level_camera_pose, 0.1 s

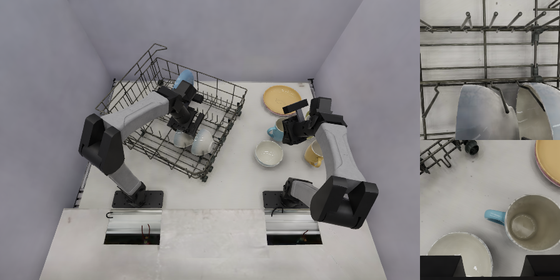R 313 730 403, -31 84 44, 89 9 45, 18. L -105 737 439, 20 96 20, 88 -9 -47, 74. Camera 855, 0 87 49, 100 0 0
R578683351469584544589509545018 L474684360520596520588491453074

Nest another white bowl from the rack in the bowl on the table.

R578683351469584544589509545019 L474685360520596519588491453074
